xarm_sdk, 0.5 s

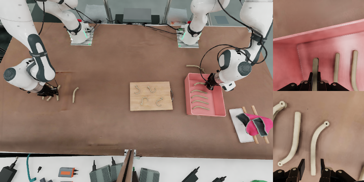R 580 -616 41, 0 0 -100, -32 95 -1, 35. L 484 577 71, -14 6 -99, 96 -24 -15, 12. Camera 839 27 932, -32 0 -95, -1 100 0
right.set_servo_cartesian([580.0, -615.8, 40.9, -179.7, 0.1, -161.6])
right.set_gripper_position(339)
left.set_servo_cartesian([483.5, 576.7, 71.1, -171.3, -1.2, 75.8])
left.set_gripper_position(115)

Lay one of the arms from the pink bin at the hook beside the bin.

left.set_servo_cartesian([438.4, 602.4, 142.0, -174.0, 0.0, 78.8])
left.set_gripper_position(1)
